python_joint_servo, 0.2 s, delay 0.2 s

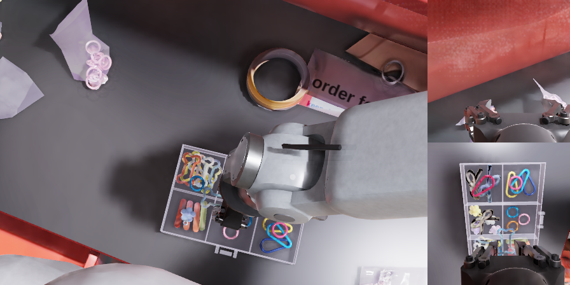R joints 40 78 -112 119 -92 28 -10, 235 24 47, -5 23 -97, -99 -14 1, 30. L joints 97 -67 -89 -116 -5 29 72, 300 454 204, 75 -29 -59, -40 -92 -5, 89. Camera 118 -14 1052, 19 7 -98, 36 -93 0
right.servo_j([0.691, 1.357, -1.949, 2.069, -1.610, 0.497, -0.168])
right.gripper.move(0.030)
left.servo_j([1.688, -1.164, -1.549, -2.024, -0.085, 0.502, 1.252])
left.gripper.move(0.089)

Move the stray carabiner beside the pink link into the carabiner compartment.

right.servo_j([0.623, 1.334, -1.897, 1.909, -1.725, 0.442, -0.027])
right.gripper.move(0.024)
